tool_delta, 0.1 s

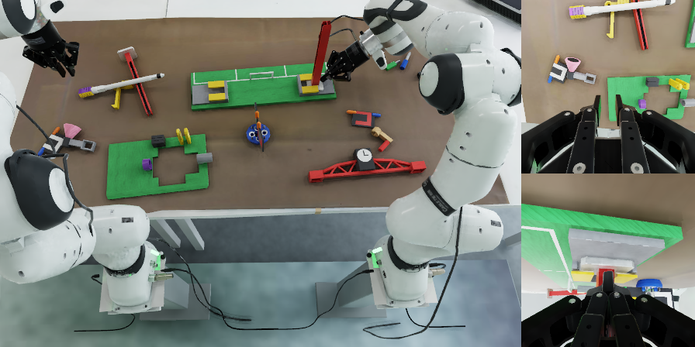R 213 1038 843, -73 65 -21, 29 2 -96, 0. L -515 770 653, 0 100 0, 100 0 9, 21. Camera 1089, -1 91 42, 100 1 0

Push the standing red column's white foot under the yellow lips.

R491497515501499505501 L500500500500500500501
